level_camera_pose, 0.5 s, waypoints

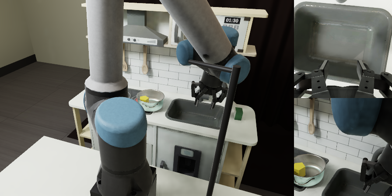R 228 451 753, -6 98 19, 97 10 -21, 48. Camera 520, 0 49 87, 100 -1 0
R557613438494598519597510479048

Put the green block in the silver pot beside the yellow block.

R592615437512587547597500475048
